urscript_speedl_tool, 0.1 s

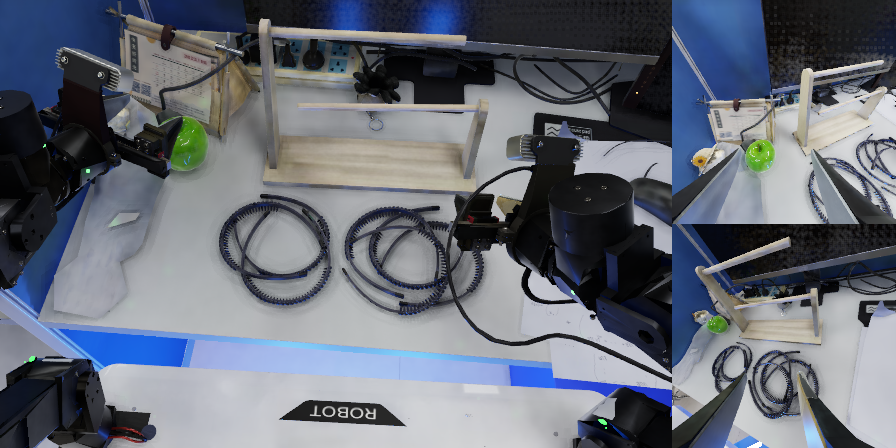R 165 523 346, -34 51 79, 93 33 19, 55. L -229 489 455, 42 31 85, 90 1 -45, 75. Camera 704, -1 85 52, 100 1 0

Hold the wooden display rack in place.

speedl(in_tool([-0.040, -0.129, 0.078, -0.33, -0.90, 0.21]), a=5) # right
rq_move(136) # right
speedl(in_tool([0.097, 0.009, 0.128, -0.69, -0.39, 0.24]), a=5) # left
rq_move(54) # left
